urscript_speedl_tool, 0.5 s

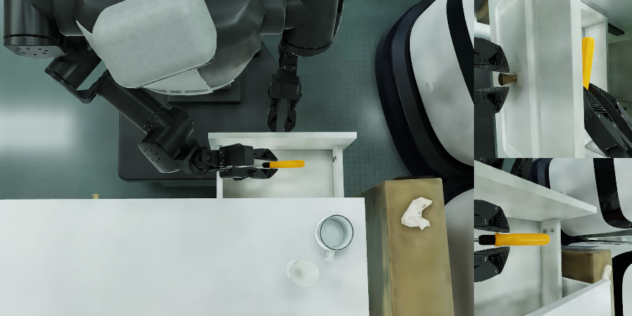R 96 1484 208, 77 63 4, 2 4 -100, 20. L 119 1557 309, -7 64 -77, -100 -1 8, 19. Camera 1426, 0 99 15, 100 0 0

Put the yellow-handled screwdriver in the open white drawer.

speedl(in_tool([-0.170, 0.035, 0.076, -0.15, -0.23, 0.07]), a=5) # right
rq_move(255) # right
speedl(in_tool([0.000, 0.000, 0.000, 0.00, 0.00, 0.00]), a=5) # left
rq_move(255) # left
